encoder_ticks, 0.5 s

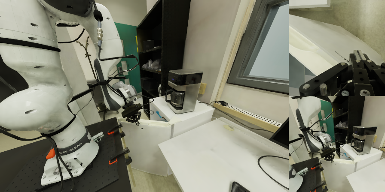R joints 2 13 10 -157 -95 163 19, 339 87 186, 25 -22 -94, -96 2 -26, 1. Camera 224 -382 642, 34 84 -42, 91 -40 -7
2074,2193,2161,260,964,3903,2267,1

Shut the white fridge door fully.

2068,2281,2160,309,847,3899,2400,0
